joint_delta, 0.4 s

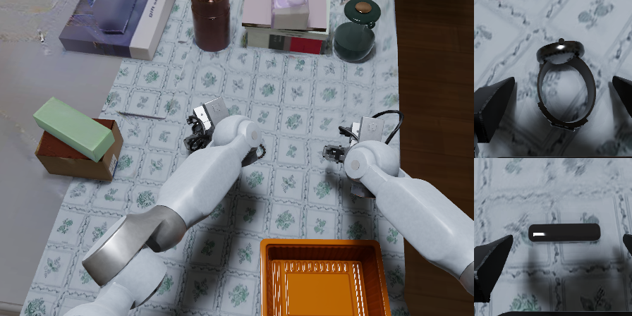R joints -6 63 -45 63 97 -28 41, 707 -179 51, 58 -3 -82, -6 -100 0, 97. L joints 11 -90 13 -31 -72 14 -57, 742 204 15, 52 38 -77, 60 -80 0, 89. Camera 92 20 1015, 50 7 -86, 14 -99 0

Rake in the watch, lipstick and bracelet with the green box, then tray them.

R500500500500500500500501 L502500501497500497499478
